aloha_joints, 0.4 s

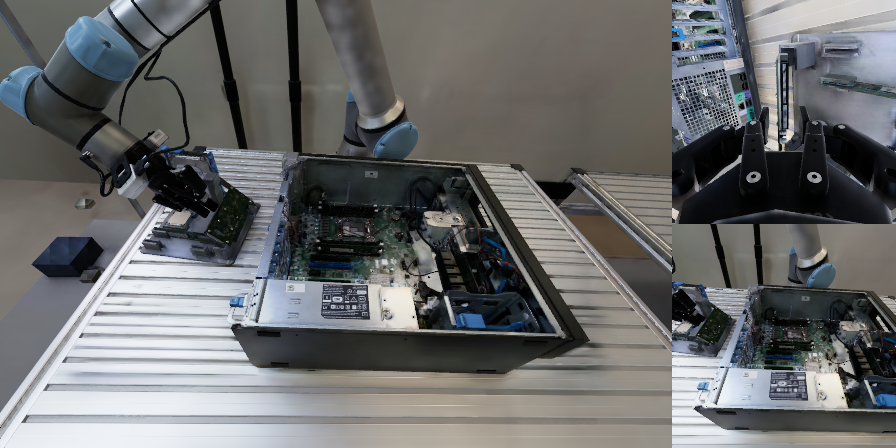R joints 19 -60 91 -81 -76 -68, 335 -368 98, 2 67 -74, -14 -73 -66, 34. Camera 756 -118 497, -70 6 -72, 1 100 7
[0.330, -1.055, 1.594, -1.411, -1.327, -1.180, 0.39]

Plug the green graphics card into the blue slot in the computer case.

[0.337, -1.059, 1.641, -1.456, -1.320, -1.174, 0.39]
